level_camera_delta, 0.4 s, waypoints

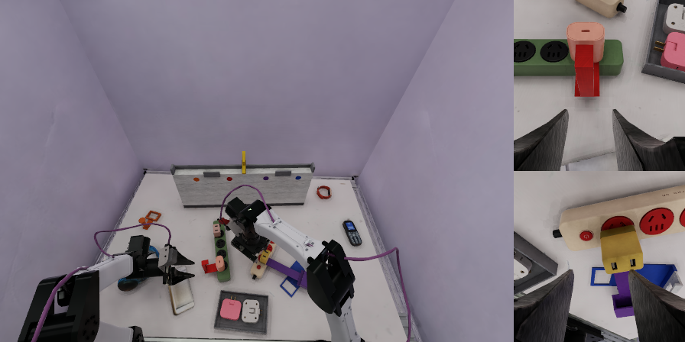R 27 774 330, -2 100 8, 61 -5 79, 49. L -209 806 287, 95 25 19, 20 -2 -98, 40. Camera 880, 2 72 69, 100 -3 0

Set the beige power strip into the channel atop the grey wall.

R513501510497483498501 L501501500500500500499
